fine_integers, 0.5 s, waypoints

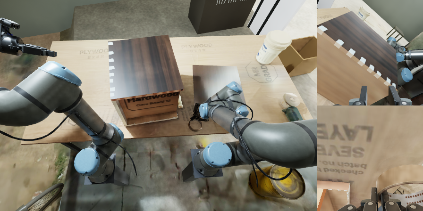R 252 -255 65, -19 58 -79, -95 -31 0, 8. L 410 413 481, 1 -92 -39, -72 -27 63, 33. Camera -162 -15 1014, 48 -3 -88, -6 -100 0
25179,-25487,6538,-21542,15560,7396,771,41040,41325,48136,18492,-7884,5309,3283

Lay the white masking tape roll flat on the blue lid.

27881,-25386,25801,-20650,16415,7227,0,41050,41324,48119,18501,-7878,5316,3259
